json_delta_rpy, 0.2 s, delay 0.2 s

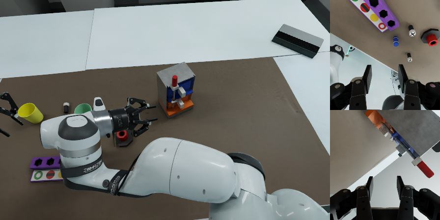R 486 6 221, 34 -85 -40, 78 1 63, 43. L 438 442 293, -33 -38 -86, 76 -65 0, 44. Camera 145 -5 810, 51 -5 -86, -10 -99 0

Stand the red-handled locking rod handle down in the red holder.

{"right": {"position": {"x": 21.1, "y": -12.1, "z": 17.1}, "rotation": {"roll": -11.1, "pitch": 5.6, "yaw": 4.6}}, "left": {"grip": 0.49}}
